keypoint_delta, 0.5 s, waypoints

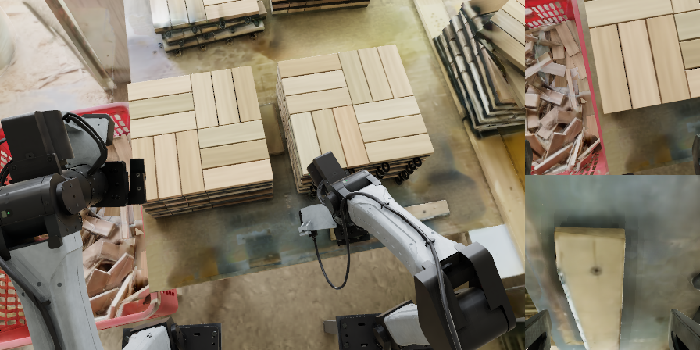R 195 866 215, 24 97 8, -18 -4 98, 74. L -248 599 220, -2 88 47, 100 1 3, 98. Camera 1294, 0 94 35, 100 0 0

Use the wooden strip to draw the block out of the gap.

R500504495506494497505503488
